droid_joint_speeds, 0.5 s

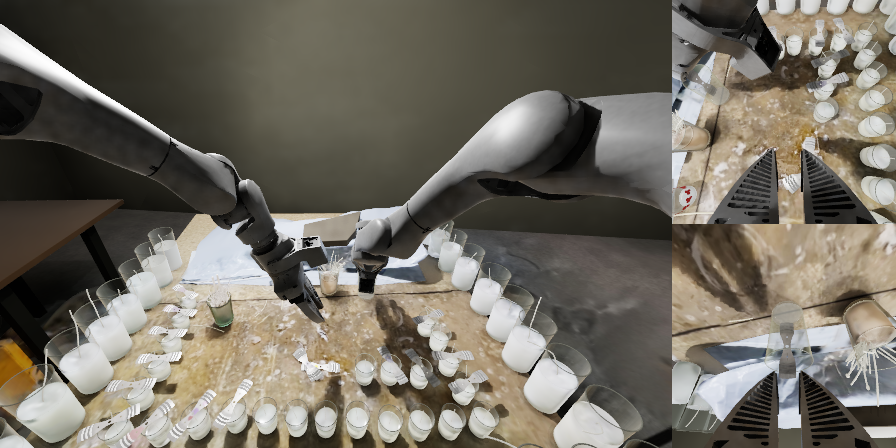R joints 58 1 -154 -82 -4 -21 32, 741 -92 127, 69 -12 -71, 17 98 0, 27. L joints -73 30 150 -102 -81 14 -27, 517 60 158, 8 -40 -91, -99 -10 -5, 32. Base. Camera 47 25 678, 87 -1 -50, -1 -100 1

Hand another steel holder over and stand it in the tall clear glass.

[0.03, 0.00, 0.00, -0.02, 0.00, 0.01, 0.01, 0.72, 0.00, 0.00, 0.00, 0.00, 0.00, 0.00, 0.00, 0.73, 0.000, 0.000, 0.000]
